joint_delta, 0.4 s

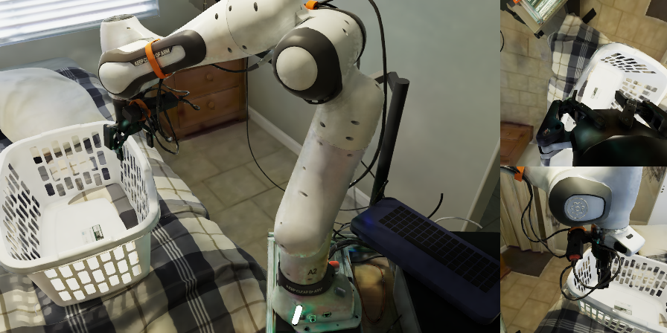R joints -15 -14 -12 -129 0 117 14, 431 -216 334, 3 5 -100, 64 77 6, 84. Camera 84 680 980, 5 -80 -60, -100 -6 0

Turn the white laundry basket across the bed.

R472596474582498509561500
